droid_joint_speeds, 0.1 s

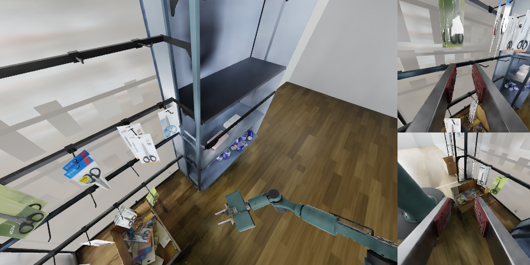R joints 146 -73 12 47 -50 55 -120, 444 -98 621, -23 85 -48, 96 26 0, 30. L joints -44 -103 78 -100 4 -63 -10, 269 538 772, 98 22 4, 22 -98 2, 20. Base. Camera 303 0 1383, 68 0 -73, 0 -100 0

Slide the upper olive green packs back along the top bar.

[0.00, 0.00, 0.00, 0.00, 0.00, 0.00, 0.00, 0.65, 0.12, -0.23, 0.08, -0.13, 0.08, 0.20, 0.08, 0.77, 0.000, 0.000, 0.00]
